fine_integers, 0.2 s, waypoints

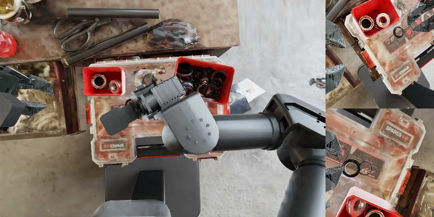R 245 -11 65, -10 29 -95, 90 44 4, 20. L 276 213 172, -17 -26 -95, -84 54 0, 31. Camera 260 -83 769, -3 0 -100, -4 -100 0
24518,-1123,6538,-15208,-24545,-2786,2000,27599,21332,17233,13625,-25081,2167,3072

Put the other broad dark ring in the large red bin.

23650,369,3297,-15192,-24421,-2726,1943,27583,21311,17226,13610,-25099,2180,3120
